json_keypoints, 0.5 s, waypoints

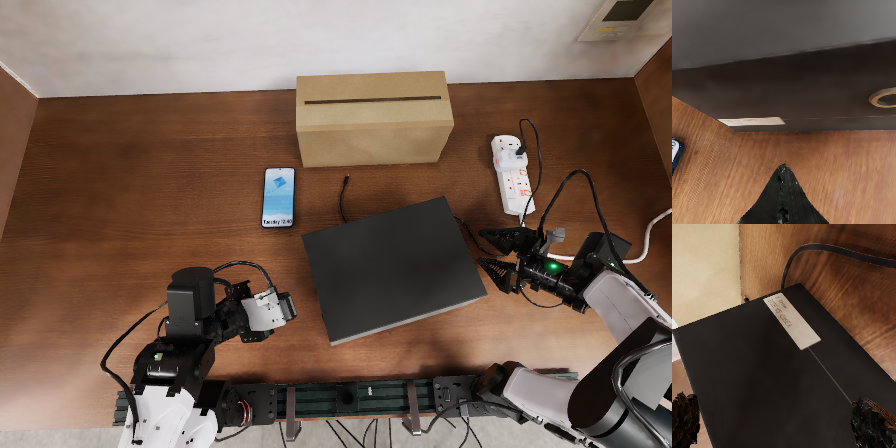R 269 -270 98, 59 65 -48, -50 -17 -85, 71. L 187 129 115, 42 -65 -63, -91 -29 -31, 0. Camera 67 24 793, 36 0 -93, -4 -100 -1
{"right": {"points": [198.4, -347.8, 155.6, 292.3, -262.5, 136.5, 246.6, -277.7, 59.5]}, "left": {"points": [136.9, 206.8, 191.2, 178.4, 125.9, 112.2, 196.5, 131.7, 118.3]}}

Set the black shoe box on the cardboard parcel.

{"right": {"points": [204.0, -354.8, 157.0, 298.1, -269.1, 142.8, 253.7, -279.9, 65.8]}, "left": {"points": [141.2, 204.0, 201.8, 179.7, 119.5, 125.0, 198.0, 124.2, 131.7]}}
